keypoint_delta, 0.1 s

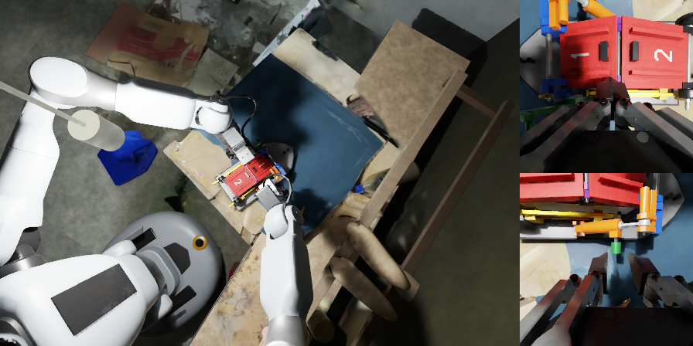R 63 985 64, 1 94 34, 79 -21 57, 27. L -43 987 172, 27 91 -32, -81 3 -59, 0. Camera 1087, 0 99 13, 100 0 0

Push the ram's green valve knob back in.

R500500500503499503496501497 L497510500498500500498500500
